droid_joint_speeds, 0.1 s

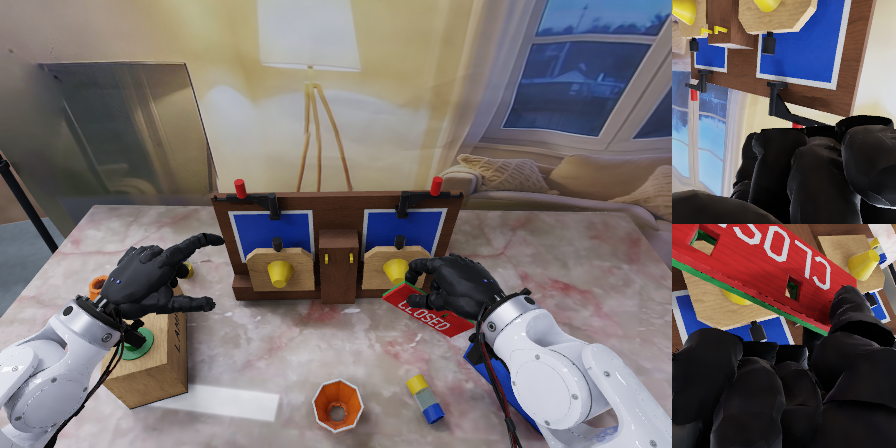R joints -101 -55 82 -121 -38 5 15, 431 -115 242, 11 88 -46, -99 13 2, 8, tips -7 -140 174, -8 -161 176, -18 -134 104, -4 -136 98, 14 -135 95. L joints 109 -44 -91 -110 42 -21 18, 430 200 266, 16 -93 -32, 91 2 41, 72, tips -23 107 200, -16 200 191, 1 131 108, 14 131 99, 30 132 94. Camera 84 -9 723, 71 2 -70, 3 -100 0

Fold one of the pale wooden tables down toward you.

[-0.59, 0.03, 0.65, -0.02, 0.53, -0.40, -0.30, 1.00, 0.000, 0.000, 0.000, 0.000, 0.000, 0.000, 0.000, 0.000, 0.000, 0.000, 0.000, 0.000, 0.000, 0.000, 0.000, -0.26, 0.06, 0.17, 0.13, 0.38, -0.10, 0.11, 0.25, 0.000, 0.000, 0.000, 0.000, 0.000, 0.000, 0.000, 0.000, 0.000, 0.000, 0.000, 0.000, 0.000, 0.000, 0.000]
